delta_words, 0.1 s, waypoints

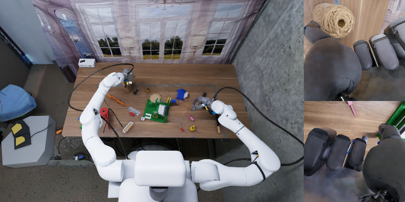R 307 1154 576, -39 90 -21, -38 -36 -85, 31, tips -65 -141 233, -63 -180 234, -26 -135 139, -12 -144 129, 5 -151 122. L -185 1206 844, -44 86 24, 47 0 88, 87, tips -80 120 216, -83 223 215, -32 147 125, -13 153 117, 9 153 118. Camera 1335, 1 88 48, 100 -1 0

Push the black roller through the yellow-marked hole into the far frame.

R right 0 tipaway 0 close 1i500500500 L left 3 down 6 tipright 1 open 2t500501500i500499500
